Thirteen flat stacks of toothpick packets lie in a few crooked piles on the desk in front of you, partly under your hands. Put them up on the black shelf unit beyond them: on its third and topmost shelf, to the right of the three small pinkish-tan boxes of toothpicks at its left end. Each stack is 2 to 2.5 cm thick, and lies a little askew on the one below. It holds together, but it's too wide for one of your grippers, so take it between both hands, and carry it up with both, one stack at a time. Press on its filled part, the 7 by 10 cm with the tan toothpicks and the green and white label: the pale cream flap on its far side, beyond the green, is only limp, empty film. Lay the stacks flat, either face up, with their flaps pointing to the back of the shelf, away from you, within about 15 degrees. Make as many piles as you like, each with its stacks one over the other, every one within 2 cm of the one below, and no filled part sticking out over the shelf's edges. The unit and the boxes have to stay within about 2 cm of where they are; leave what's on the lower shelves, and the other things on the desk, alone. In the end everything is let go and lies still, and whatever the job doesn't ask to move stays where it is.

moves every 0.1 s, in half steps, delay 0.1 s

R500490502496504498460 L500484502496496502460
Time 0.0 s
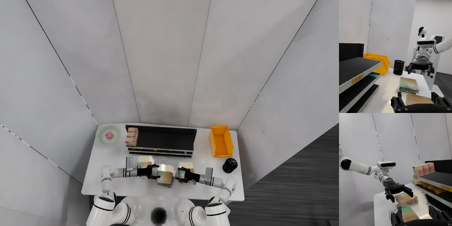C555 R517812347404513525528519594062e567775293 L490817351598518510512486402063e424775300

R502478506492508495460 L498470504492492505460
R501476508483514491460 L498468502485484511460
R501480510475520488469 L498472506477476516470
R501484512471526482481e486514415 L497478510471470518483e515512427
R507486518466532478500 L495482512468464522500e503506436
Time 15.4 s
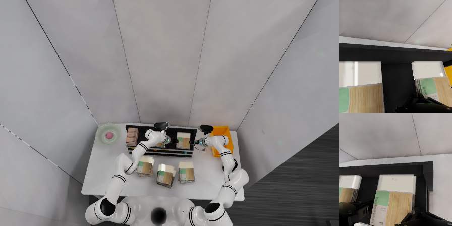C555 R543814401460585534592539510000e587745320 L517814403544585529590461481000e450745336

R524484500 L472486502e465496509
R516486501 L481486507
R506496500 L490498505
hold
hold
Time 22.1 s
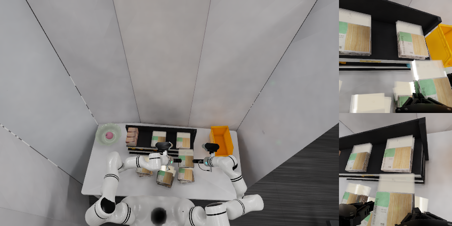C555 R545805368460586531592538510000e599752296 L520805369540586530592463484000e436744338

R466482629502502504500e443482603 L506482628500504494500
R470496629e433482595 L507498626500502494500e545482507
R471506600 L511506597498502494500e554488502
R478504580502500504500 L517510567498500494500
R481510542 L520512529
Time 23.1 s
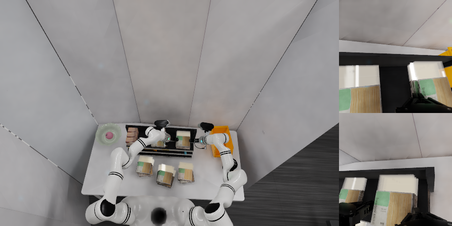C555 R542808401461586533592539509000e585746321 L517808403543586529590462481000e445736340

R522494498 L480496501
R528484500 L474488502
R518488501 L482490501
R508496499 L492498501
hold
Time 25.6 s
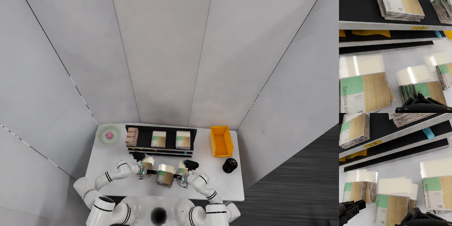C555 R515828345464588531591540490000e578773282 L483828353548585520585460466000e399759308

R494502496 L494502496e501508488
Le506508494
hold
hold
hold
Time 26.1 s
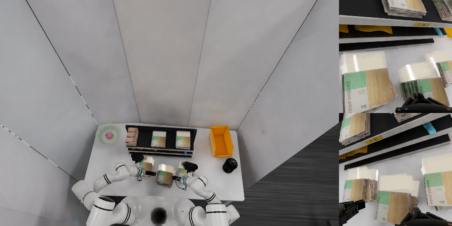C555 R514829343464588531591541490000e577774280 L482828352548585520585460466000e398760304

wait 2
R498514500498502500500 L502516500
R498530498 L500532500
R498534496 L500538496
R496532498e512496501 L504532498
R488520501e509496513 L512520497
R486510503 L518512497
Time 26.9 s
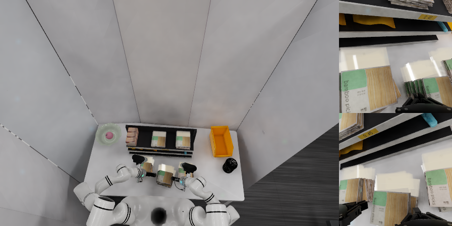C555 R513835343464588530590541488000e577774279 L482835351548585521585460465000e399762303

R478500506 L526502494
R472494504 L527494492
R478490502e500496528 L521490492
R478488500e510492529 L521488492
R480470501 L521472492
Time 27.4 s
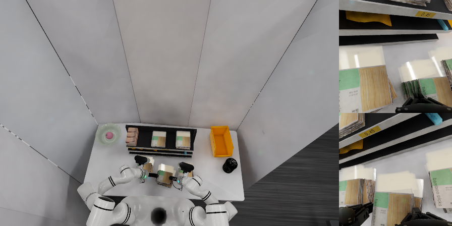C555 R510836344466589530591539486000e575774284 L485836351546586521586462466000e402764304

R480454503500496506500 L520454495
R479434510500496506500 L516436503
R477422514500496506500 L514426505e502488524
R475432516502494506500 L513434509e506492522
R475448514502494506500e502482550 L512450505
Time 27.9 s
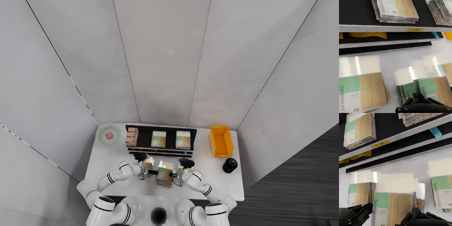C555 R510824347466590529591539486000e576772292 L485823353546586522586462466000e402762307

R477468508502494506500e507486534 L514470499
R480482503502494504500 L518484495
R480488499502496504500 L517492491
R480490499502498506500 L519492491
R482490499502498506500 L519492491
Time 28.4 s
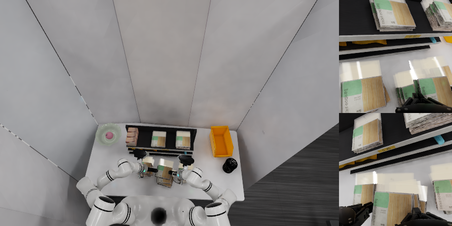C555 R509820348466590529592538488000e576770298 L485819354546586522586463466000e402761310

R480490499502498506500 L517492491
R480490499502498506500 L517492491
R480490499502496506500 L517492491
R480490499500496506500 L519492491
R480490499500498506500 L519492491
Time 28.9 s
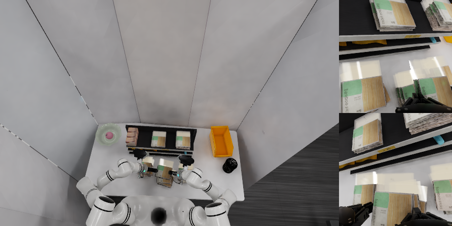C555 R509820348466590529592538488000e576770298 L485819354546586522586463466000e402761310

R482490499502498506500 L519492491
R482490499502496506500 L519492491
R480490499502496506500 L519492491
R480492499502498506500 L519492493
R480492499502498506500 L519492493
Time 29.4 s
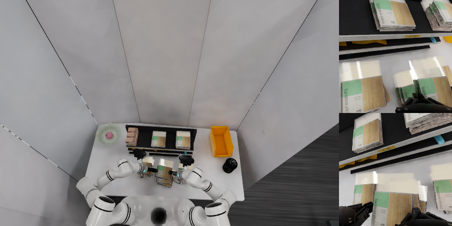C555 R509820348466590529592538488000e576770298 L485819354546586522586463466000e402761310

R480490499500498506500 L517492491
R480490499500498506500 L517492491
R480490499502496506500 L517492491
R480490499502496506500 L518492493
R480490499502498506500 L518492493
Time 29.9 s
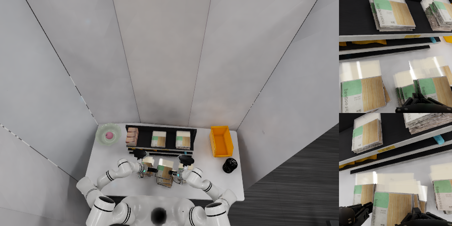C555 R509820348466590529592538488000e576769299 L485819354546586522586463466000e402760310

R477470512502496506500 L514472503500500494500
R474450526502494506500 L511454515500498494500
R466434555502492506500 L505436544500496496500
R461424575500488506500 L499426562498496496500
R457428597502486504500 L494430585500494496500
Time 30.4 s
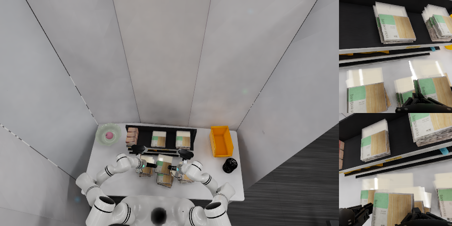C555 R507811356465590528591539489000e573765308 L483811362545586523588462470000e403756316

R454440608504484504500 L491444595500492496500
R453456616504484506500 L490460605502492496500e525472542
R453468620502486506500 L490472609502492494500e533478540
R457486616500488506500 L496494605500492494500
R460498615502490506500 L500504604500492496500
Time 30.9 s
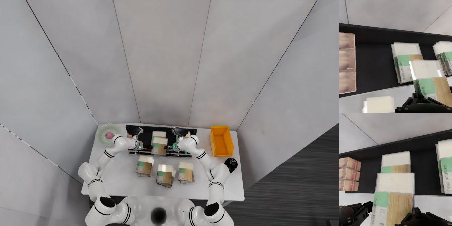C555 R501803386462589523592539500000e564749328 L475802389543586527590462477000e407747327

R469508589502494504500 L510512579500494496500
R475510564 L517514561500498494500
R478512530 L518518529
R479510508 L519514507
R484510497 L514512497
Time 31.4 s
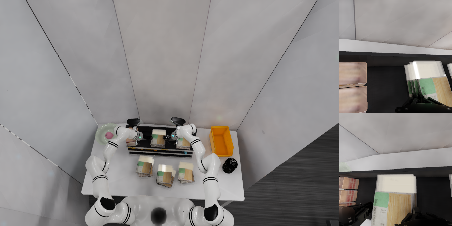C555 R498807403462589523592539503000e553737335 L473807405542586529591462481000e415743334

R488508499 L510508497
R502504500 L498506500
R514504499 L488506501
R522494498 L480496501
R526486498 L472486502
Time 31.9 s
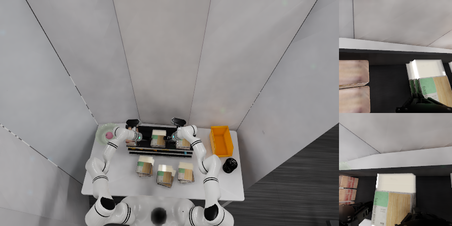C555 R499809403459588523591541504000e554739335 L472809405544585528589460480000e415744333

R516488501 L482488501
R508498501 L492496501
hold
hold
hold
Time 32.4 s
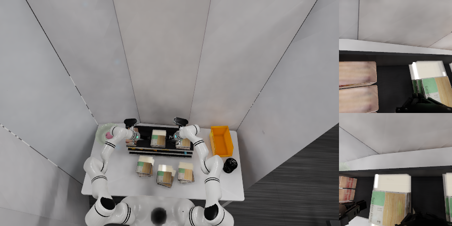C555 R502808403459588523591541504000e557739334 L470808405544585528590460480000e413743333

hold
R503476488 L499478488
R504456474 L502456476
R520450452 L515446455
R539452433504500498500 L527448436
R566492423506502498500 L550488424502504502500
R584532419506504498500 L566526423
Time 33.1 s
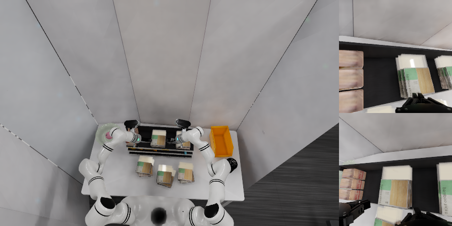C555 R505796391458587525591542506000e568744329 L475797394544585529589460481000e409744330

R594564421504506498500 L581558424498506500500
R591576429506506500500 L585568433500506500500
R589586431504506498500e545572380 L587578433
R587588433504506500500e531560375 L589580435500504498500e555568464
R581586432502506502500 L587578433e559566459
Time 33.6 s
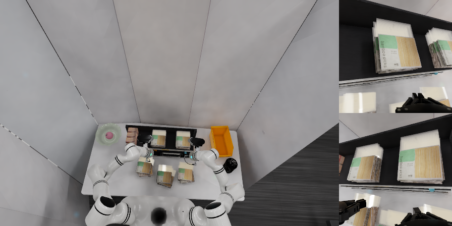C555 R528812373460586532592540506000e584761304 L494813377544586528590461478000e416756325

R583584428502506500500 L589578429500504496500
R575572426 L583566430
R571562427 L575556430
R554540442500504500500 L558534444e529512490
R539524455e494502440 L541518457e516500505
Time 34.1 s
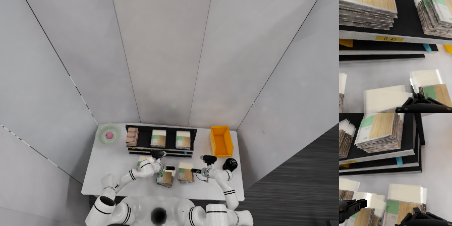C555 R546830356461585535592539506000e589767276 L513831360545585527589460477000e428768316

R514508477e492504471 L519504487
R501504492 L510498495
L504498500
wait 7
R500516500 L502516500
R500532500 L502532500
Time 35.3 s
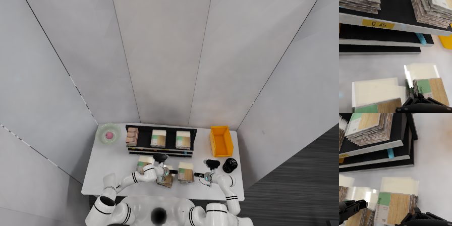C555 R550833352462585535592539505000e589767270 L517833356546585527588460476000e430768316

R500536498 L500538498e497494508
R498532498 L502534500e497490514
R490520501 L506520504
R482512501 L512510501
R476500502 L524500496
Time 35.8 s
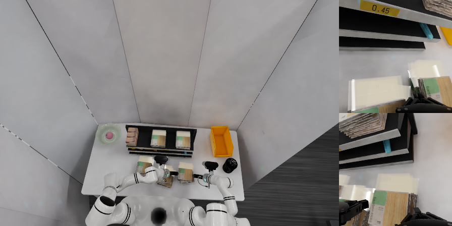C555 R548840352462585535592539504000e586769269 L519840356546585527588460476000e430768317

R472492502 L528496496e522482526
R478490502 L520492497e514478531
R476488500 L520486497
R476472500 L518470497
R478456500 L518454497
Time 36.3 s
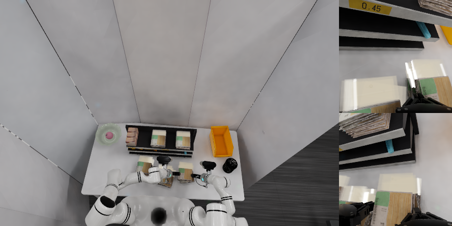C555 R546839352464586535593537503000e584770270 L521839355543586527590462477000e433765321

R482436503 L520432499500504494500e499468536
R480426503500496506500e507496519 L520420497500504494500e499460542
R480432505502496506500e505498520 L518426501502504496500
R476446502502498506500 L516442501
R478468500 L516466497
